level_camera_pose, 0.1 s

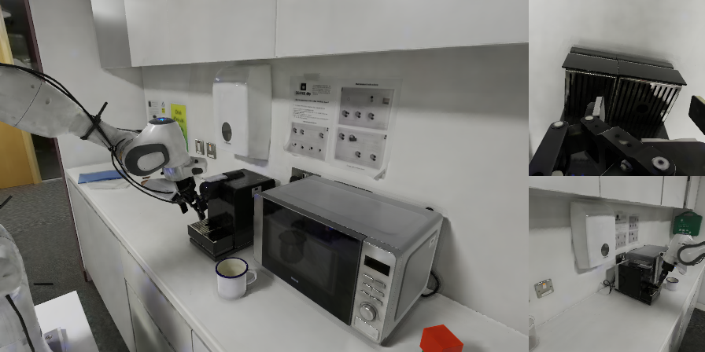R -229 430 869, 14 96 24, -81 -3 59, 82. Camera 576, 1 31 95, 100 -2 0
R443608467514596524419497559082

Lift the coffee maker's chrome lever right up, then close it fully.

R442589469525592530425499566077
